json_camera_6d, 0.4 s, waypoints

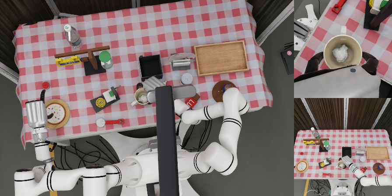R -15 -11 1750, -38 44 81, -62 -78 13, 80, tips 3 53 131, 4 149 138, -8 89 82, -26 88 79, -46 93 78. L -440 19 1619, 17 -41 89, -21 -90 -38, 103, tips -4 36 131, -5 155 139, 9 85 83, 27 86 78, 45 93 75. Camera 1814, 0 -17 -99
{"right": {"position": [-0.015, -0.011, 1.750], "rotation": [-0.689, 0.452, -0.567, -0.615, -0.778, 0.129], "gripper": 0.080, "thumb": [0.003, 0.053, 0.131], "index": [0.004, 0.149, 0.138], "middle": [-0.008, 0.089, 0.082], "ring": [-0.026, 0.088, 0.079], "little": [-0.046, 0.093, 0.078]}, "left": {"position": [-0.440, 0.019, 1.619], "rotation": [-0.963, 0.121, 0.239, -0.207, -0.903, -0.377], "gripper": 0.103, "thumb": [-0.004, 0.036, 0.131], "index": [-0.005, 0.155, 0.139], "middle": [0.009, 0.085, 0.083], "ring": [0.027, 0.086, 0.078], "little": [0.045, 0.093, 0.075]}}

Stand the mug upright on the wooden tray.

{"right": {"position": [-0.023, -0.043, 1.693], "rotation": [-0.627, 0.644, -0.438, -0.706, -0.708, -0.030], "gripper": 0.034, "thumb": [0.003, 0.052, 0.131], "index": [0.004, 0.148, 0.138], "middle": [-0.008, 0.089, 0.082], "ring": [-0.026, 0.088, 0.079], "little": [-0.046, 0.093, 0.078]}, "left": {"position": [-0.440, 0.019, 1.619], "rotation": [-0.963, 0.121, 0.239, -0.207, -0.903, -0.377], "gripper": 0.103, "thumb": [-0.004, 0.036, 0.131], "index": [-0.005, 0.155, 0.139], "middle": [0.009, 0.085, 0.083], "ring": [0.027, 0.086, 0.078], "little": [0.045, 0.093, 0.075]}}
